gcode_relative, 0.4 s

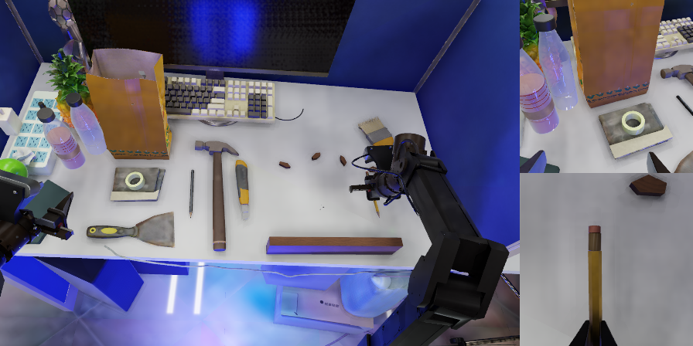R 399 -407 69, 31 -6 -95, 1 -100 6, 7. L 335 299 201, 88 -33 -34, -35 -94 0, 61. Camera 0 -5 846, 50 -12 -86, -7 -99 10

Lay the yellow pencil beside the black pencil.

T1 G91 G1 X11.7 Y109.5 Z8.8 A0.1 B0.4 C2.7 S0.0
T2 G91 G1 X0.0 Y0.0 Z0.0 A0.0 B0.0 C0.0 S61.0
